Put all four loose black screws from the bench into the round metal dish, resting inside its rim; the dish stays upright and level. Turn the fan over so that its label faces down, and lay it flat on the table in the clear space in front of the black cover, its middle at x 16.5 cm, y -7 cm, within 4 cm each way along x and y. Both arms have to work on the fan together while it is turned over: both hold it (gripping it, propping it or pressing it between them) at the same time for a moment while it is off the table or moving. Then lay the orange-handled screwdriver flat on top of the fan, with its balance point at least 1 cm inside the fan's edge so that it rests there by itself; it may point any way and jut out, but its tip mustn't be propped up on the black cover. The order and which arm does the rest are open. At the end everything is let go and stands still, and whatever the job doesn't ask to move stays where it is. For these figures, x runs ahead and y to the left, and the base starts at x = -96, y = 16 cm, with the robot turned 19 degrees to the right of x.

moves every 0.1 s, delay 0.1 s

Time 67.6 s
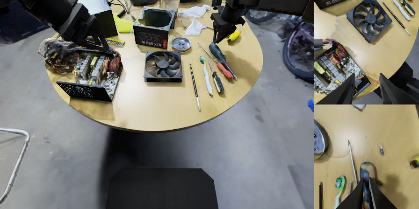C560 R555593376490599507596508525009e591515308 L465561327545588517569477431039e379521274

R461494507503503508491
R461494507503503508491
R462495508504503508491
R465494509504504508491
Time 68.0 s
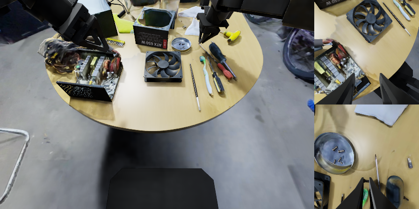C560 R541594378482598512596516522009e586518310 L465561327545588517569477431039e379521274

R478493506502503505491
R479493506502502505491
R480493508503503505491
R478494506502502505491
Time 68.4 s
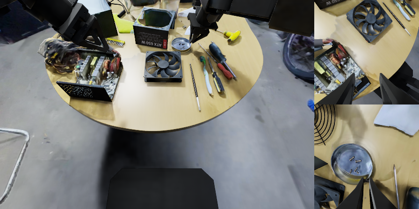C560 R533596380477596516596520518009e583521311 L465561327545588517569477431039e379521274

R483493504501501504491
R489494504501501503491e497505501
R492496505e497506501
R491499504
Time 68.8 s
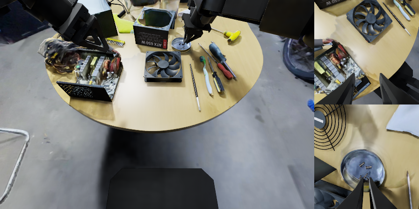C560 R529597381475595517596522518009e580523312 L465561327545588517569477431039e379521274

R490497503
R491495505
R492495505
R492496504
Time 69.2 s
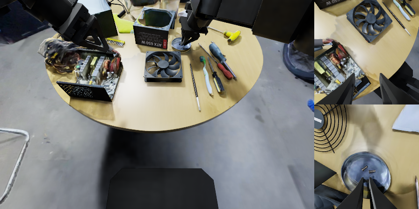C560 R526599381475595516596523518009e578525312 L465561327545588517569477431039e379521274

R493494504
R495492504
R497491504
R497491503
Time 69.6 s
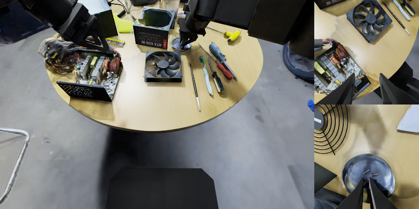C560 R525601381474595516596523517009e576526313 L465561327545588517569477431039e379521274

R497491503
R498492503
R498494502
R499494502
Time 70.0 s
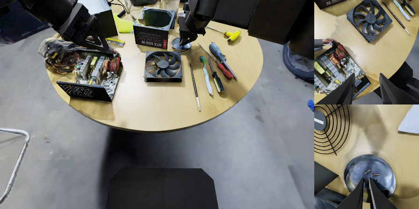C560 R525600381474595516596524517009e576526313 L465561327545588517569477431039e379521274

R499495502
R499496501
hold
hold
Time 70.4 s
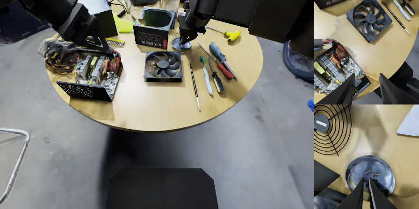C560 R525599382473595517596524517009e577525313 L465561327545588517569477431039e379521274

hold
R500499500501501500514
R500498500501501500512
R499496499500499501510
R501494500
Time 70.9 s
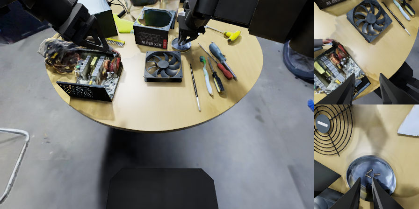C560 R524598382473595517595524518019e577525313 L465561327545588517569477431039e379521274

R511486498
R518480495500501499500
R531483492498500497500
R538491490497499495500
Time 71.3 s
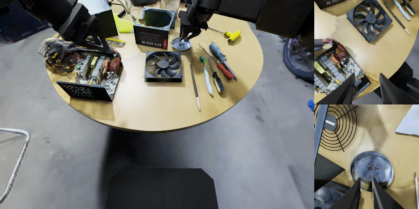C560 R526593381474595516595523519019e580522312 L465561327545588517569477431039e379521274

R540499488497499493500
R541502487496498492500
R540501487496498492500
R541499488497499492500e523496490
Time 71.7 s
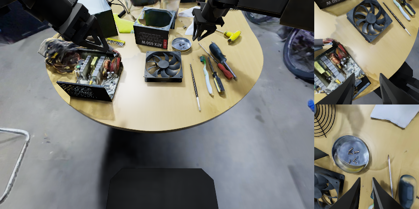C560 R541590376481598510596516521019e590518309 L465561327545588517569477431039e379521274

R541500487497498492500e524497489
R539501486496498494500
R539500487496498493500
R539499488497499493500
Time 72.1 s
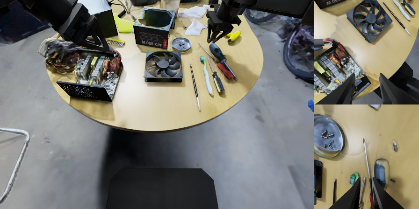C560 R553590372489599505597509524019e596516306 L465561327545588517569477431039e379521274

R528501492498500495500
R524504492498500495500
R523504492498499495500
R525503491498500496500
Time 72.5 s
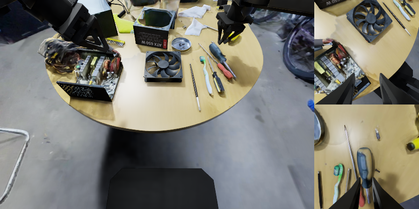C560 R563589368496600502596503527019e600514303 L465561327545588517569477431039e379521274

R521503494499501497500
R512508496e500494500
R506512497e496496502
R507512497499500497500
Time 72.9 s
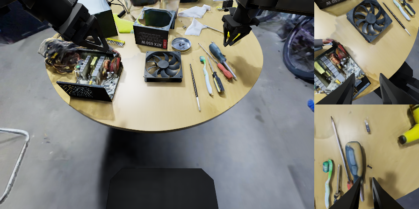C560 R567591367498600501597502526019e602513302 L465561327545588517569477431039e379521274

R507511499
R505513499
R505514499
R505517497
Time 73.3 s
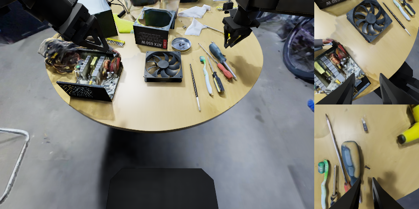C560 R568592367498600502596501526019e602512302 L465561327545588517569477431039e379521274

R504514497
R504511498
R503508499
R503508498
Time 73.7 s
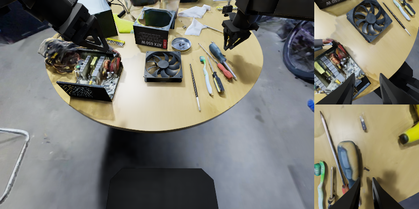C560 R569594367498600501596501526019e602514303 L465561327545588517569477431039e379521274

R503508498
R503508498
R502506498
R501503499
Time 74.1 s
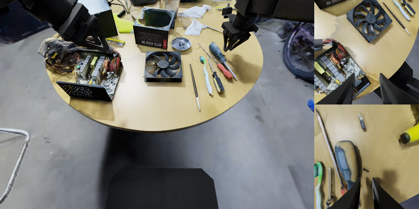C560 R569596366499600500596501526019e601514303 L465561327545588517569477431039e379521274

hold
hold
R500504500
R500507501
R500509500
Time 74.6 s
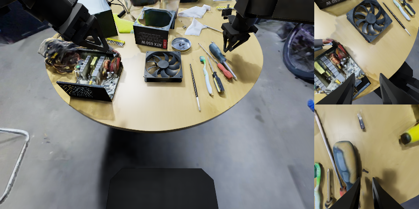C560 R569597367500600501597500526019e601515303 L465561327545588517569477431039e379521274

R500509500
R500508500
R501508500
R501506499
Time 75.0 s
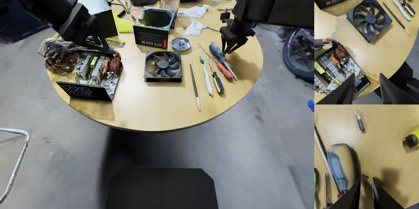C560 R569600367500600501597500526019e600517304 L465561327545588517569477431039e379521274

R501503499
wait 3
R500501500
R499502500
R499503500
R499504500
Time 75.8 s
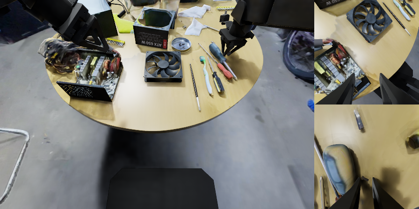C560 R569602367500600501597500526019e600518304 L465561327545588517569477431039e379521274

R499504500
R500503500
hold
hold
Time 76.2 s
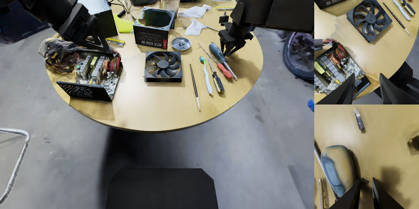C560 R569602367500600501597500526019e600518304 L465561327545588517569477431039e379521274

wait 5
R500501500499500500480
R500500500499500500480
R498500498499500500490
R498500498500500500490
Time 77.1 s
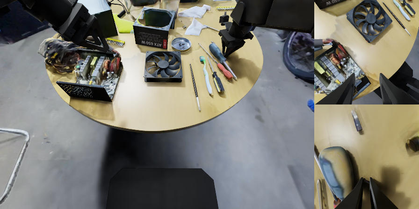C560 R570602367500600500597500526011e599518304 L465561327545588517569477431039e379521274

R498497498500499500490
R499493498
R499485498
R499478499
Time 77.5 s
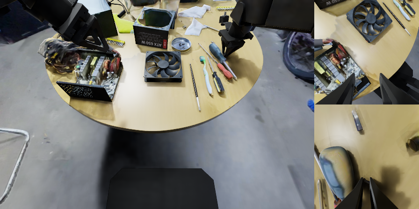C560 R569602367500600500597500526011e599518304 L465561327545588517569477431039e379521274

R496463503502500502490
R494451507503500504490
R483464510505499506490
R474483515506499508490
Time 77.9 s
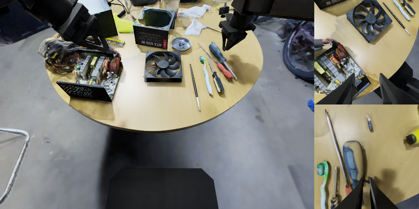C560 R565591368498600503596501527011e599514304 L465561327545588517569477431039e379521274

R466498512504499508490
R461501513504499508490
R461499514505498508490
R465497516505499508490
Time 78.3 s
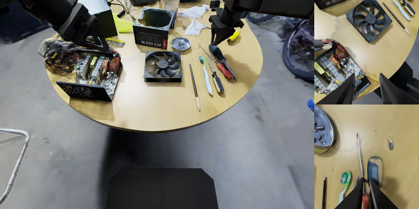C560 R553592372489599507595508530011e596515306 L465561327545588517569477431039e379521274

R466498515505500508490
R466498515505500507490
R479497509502500505490
R482496509502500505490
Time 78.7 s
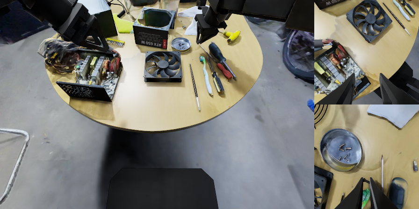C560 R539594376480597513593515533011e588519309 L465561327545588517569477431039e379521274

R483496511503500505490
R479497510503500505490
R484496507502500504490e494507502
R491498506e497508501
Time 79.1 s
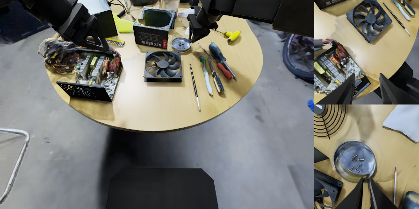C560 R533595379476596516592518534011e585521311 L465561327545588517569477431039e379521274

R495501506
R494502505
R493500505
R495498506501500502490
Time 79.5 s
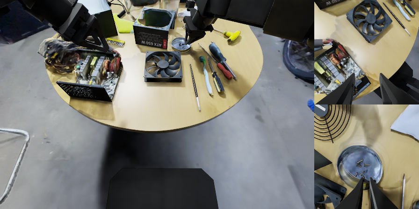C560 R530598380475595516592519534011e582524311 L465561327545588517569477431039e379521274

R496499506
R496499506
R495499505
R496496504
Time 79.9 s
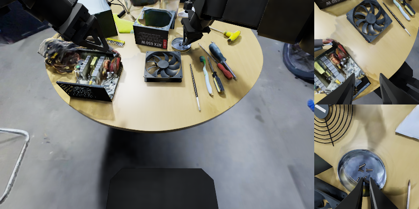C560 R528599381474595516592520534011e580525312 L465561327545588517569477431039e379521274

R500495504
R502494504
R502494504
R501494503
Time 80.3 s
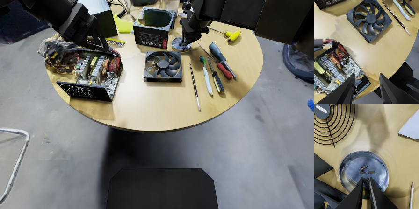C560 R527600381474595516592520534011e579525312 L465561327545588517569477431039e379521274

R501494503
R501495503
R501496502
R502496502
R502497501
R501498501
R500498501
R500498501
R501498501
R500498501
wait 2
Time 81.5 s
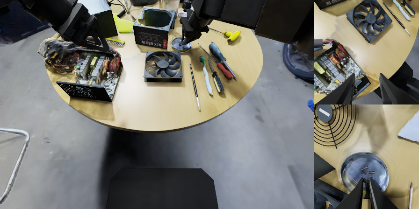C560 R527599382473595516592520534011e580525312 L465561327545588517569477431039e379521274

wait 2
R501499500501500500514
R500499500501500500512
R499496499500500500510
R499494499
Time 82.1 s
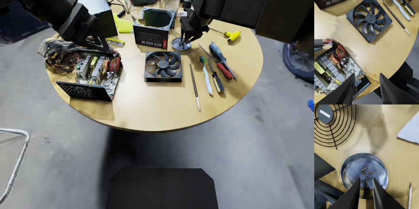C560 R527598382473595517592520534021e580525312 L465561327545588517569477431039e379521274

R504486492
R510480485
R519484477498498498500
R523491473497498496500
